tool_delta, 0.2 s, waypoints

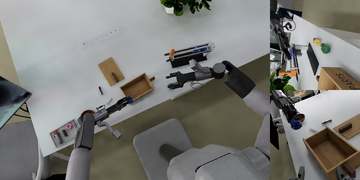R 193 933 255, -93 33 -14, -5 27 96, 51. L -37 965 154, 81 28 52, -14 94 -30, 37. Camera 1120, 0 98 22, 100 0 0

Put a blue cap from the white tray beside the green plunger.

R514485522511508496501 L506486531512504496487
